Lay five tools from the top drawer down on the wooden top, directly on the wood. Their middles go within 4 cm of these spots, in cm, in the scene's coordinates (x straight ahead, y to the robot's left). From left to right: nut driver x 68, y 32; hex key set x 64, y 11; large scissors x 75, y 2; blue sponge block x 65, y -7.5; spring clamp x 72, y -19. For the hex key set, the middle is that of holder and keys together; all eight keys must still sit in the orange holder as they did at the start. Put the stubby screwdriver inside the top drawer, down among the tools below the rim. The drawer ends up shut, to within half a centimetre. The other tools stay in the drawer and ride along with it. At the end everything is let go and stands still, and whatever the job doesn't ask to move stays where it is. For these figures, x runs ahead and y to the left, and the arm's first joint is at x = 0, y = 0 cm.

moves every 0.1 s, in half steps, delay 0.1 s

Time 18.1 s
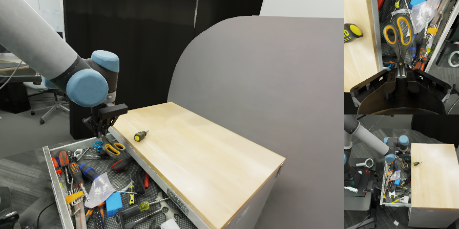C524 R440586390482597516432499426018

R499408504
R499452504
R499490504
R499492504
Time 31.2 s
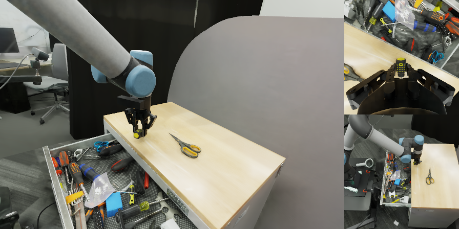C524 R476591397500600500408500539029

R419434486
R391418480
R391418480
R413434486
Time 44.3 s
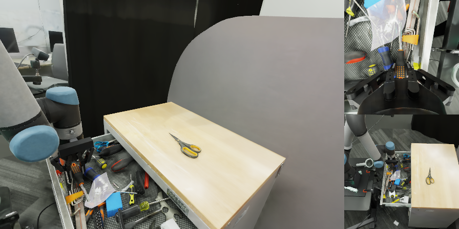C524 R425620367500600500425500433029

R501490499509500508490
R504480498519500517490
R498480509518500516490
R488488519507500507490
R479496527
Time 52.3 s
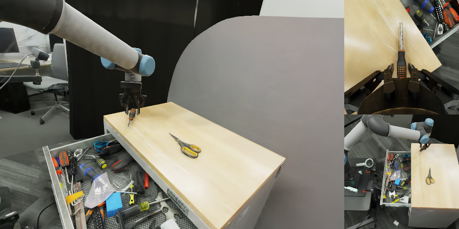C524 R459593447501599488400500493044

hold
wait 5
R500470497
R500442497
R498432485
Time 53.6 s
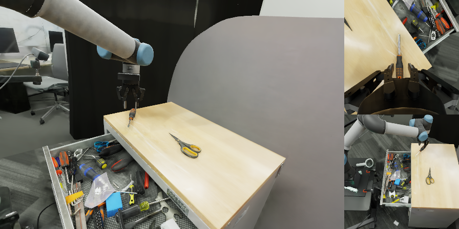C524 R456580438500599487400499493035

R481424407501500499495
R489450444
R497474476
R503492500
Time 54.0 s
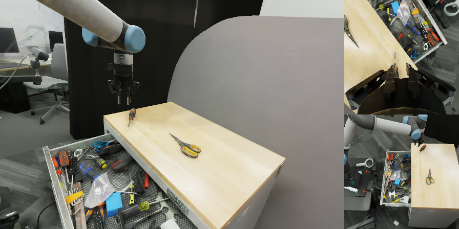C524 R453571426501599487400500493030

R503494500
R503496500
R503496500
R503496500
R503496500
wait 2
R501502496501502501500
R506514481503508500500
R512534460503516500500
R515554436503526497500
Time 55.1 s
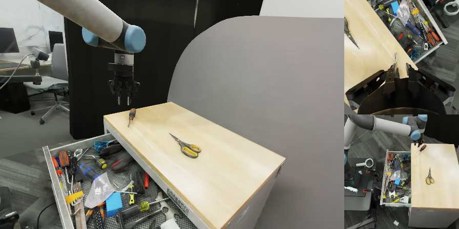C524 R455573423501599488400500497030

R516568414504534498500
R510578396506542497500
R504584377507546498500
R492586363506550497500
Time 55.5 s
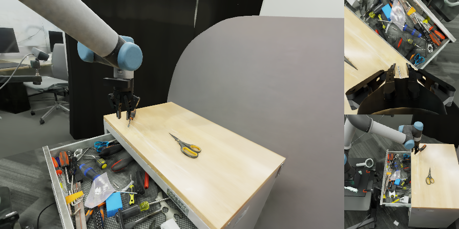C524 R457586406500600491402502520030

R480584352507552498500
R466580350506554497500
R453572349507552498500
R442562353507552498500
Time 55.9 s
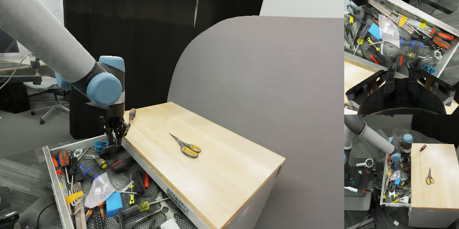C524 R452600379500600495414502550030

R434552362507548498500
R430540375504546498500
R431530394504540498500
R438522414504534498500
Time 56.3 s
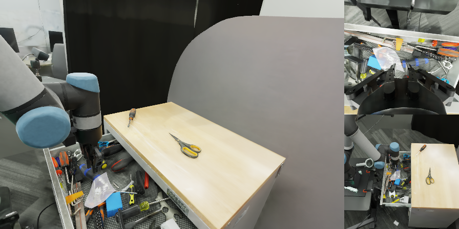C524 R440608356500600498431501573030

R450514436504524498500
R468508461503514500500
R485504484501506501500
R494502497
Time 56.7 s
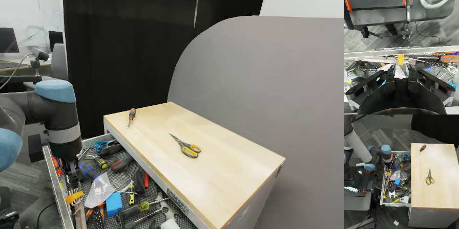C524 R434610347500600500440500580030

hold
R496502499
R496502499
R497502500
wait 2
R499510499501502499500
R499518499501502496500
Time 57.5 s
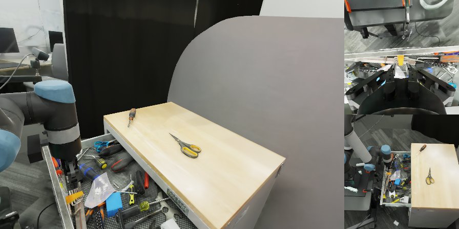C524 R433610347500600500440500580030

R499524499503500494500
R499522499
R499520499501500496500
R499518499
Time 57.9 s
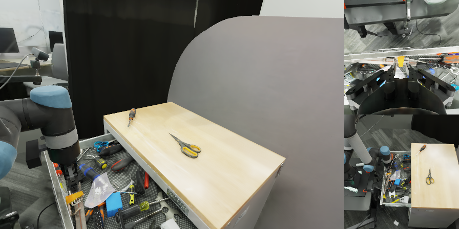C524 R433614347503600502440501580030

R499516499501500496500
R499514499
R499514499501500496500
R499512499
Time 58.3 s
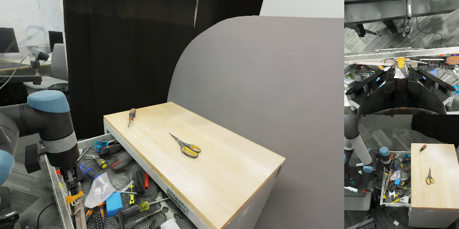C524 R433617347505600502441501581030

R499512499
R499510499500498497500
R499510499
R500508500
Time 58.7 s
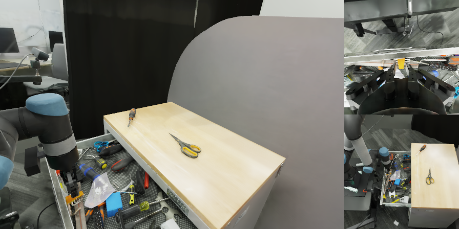C524 R433619347507600503441502581030

R499506501
R499506501
R499506501
R500508500
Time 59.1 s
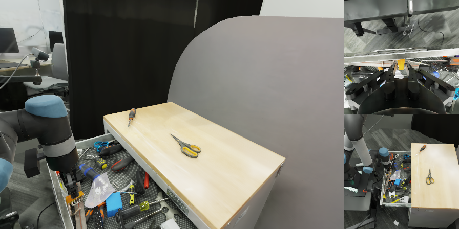C524 R433620347507600503441502580030

R500506500
R500506500
R500506500
R500506500
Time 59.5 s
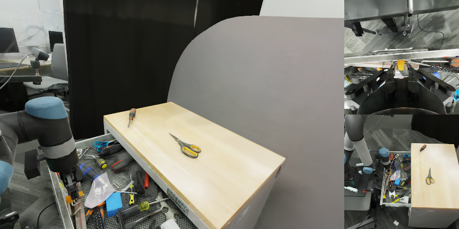C524 R433621347507600503441502580030

R500506500
R501506501
R501506501
hold
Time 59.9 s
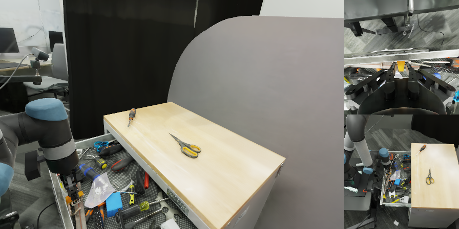C524 R433622347507600503441502580030

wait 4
R500502500
R500504500
R500504500
hold
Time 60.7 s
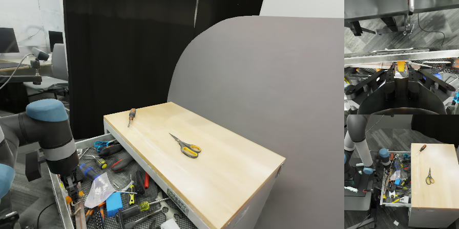C524 R433622347507600503440502580030

R500502500
R500504500
R500504500
hold
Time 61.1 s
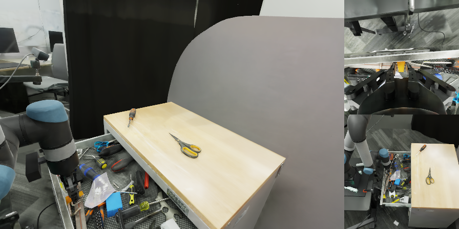C524 R433623347507600503440502580030

R500502500
R500504500
R500504500
R500504500
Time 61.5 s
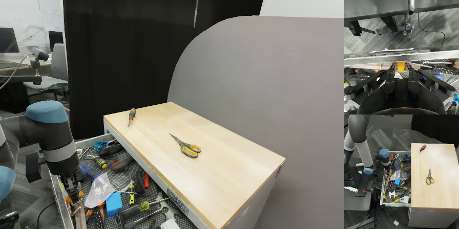C524 R433623347507600503440502580030

hold
R500504500
R500500500
hold
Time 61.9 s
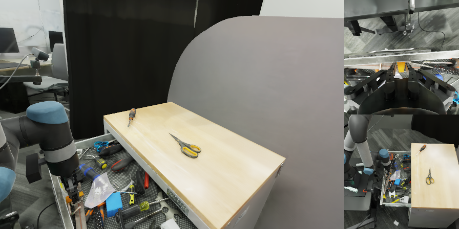C524 R433624347508600503440502580030

R499498499
hold
R500498500
R500496500
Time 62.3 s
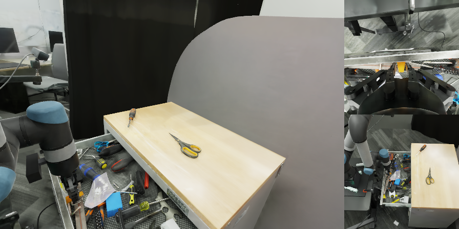C524 R433623347507600503440502580030

hold
hold
R500500500500500500470
R500500500500500500470
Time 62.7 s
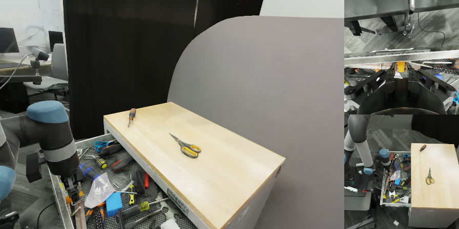C524 R433623347507600502440502580028

R500500500500500500472
R499496499500500500477
R499498499500500500477
R499496499500500500477
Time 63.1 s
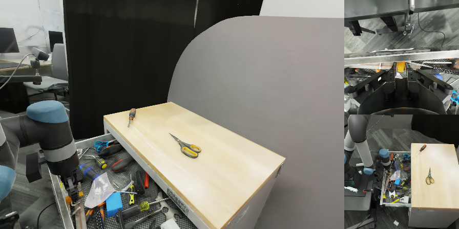C524 R433623347507600502440502580023

hold
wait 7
R500494508
R499488516
R497482527
